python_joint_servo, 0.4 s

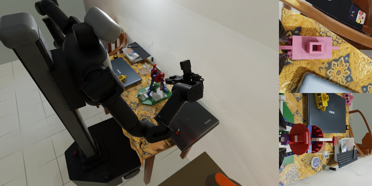R joints -30 -32 13 -104 -5 33 91, 453 -102 245, -3 85 -52, 100 5 1, 29. L joints -46 123 -134 -128 93 -29 17, 61 552 35, 42 28 -86, 53 -85 -2, 18. Camera -62 -707 959, 30 60 -74, 89 -45 0
right.servo_j([-0.521, -0.560, 0.223, -1.820, -0.080, 0.573, 1.595])
right.gripper.move(0.029)
left.servo_j([-0.800, 2.143, -2.333, -2.241, 1.630, -0.514, 0.304])
left.gripper.move(0.018)

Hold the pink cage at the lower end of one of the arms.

right.gripper.move(0.030)
left.gripper.move(0.000)
